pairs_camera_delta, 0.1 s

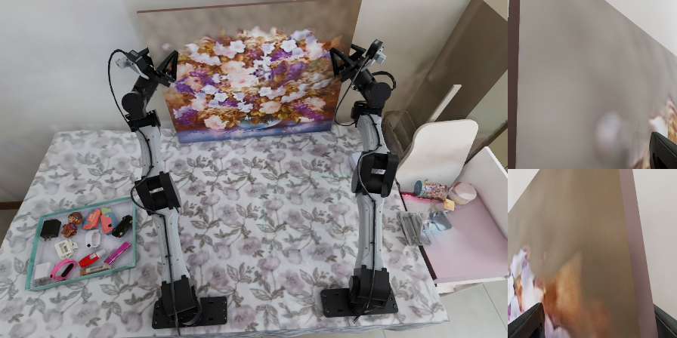R 261 -371 854, -65 -75 -14, 60 -62 51, 65. L -256 -347 811, 54 -83 -16, 75 56 -35, 70. Camera 861, -2 -56 -83

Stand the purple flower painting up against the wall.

R: position x=+1 y=+3 z=+25 rotation rx=-3.3 ry=+0.5 rz=-0.3 grip=-1 | L: position x=-12 y=+7 z=+63 rotation rx=-9.8 ry=+0.9 rz=-0.6 grip=+1
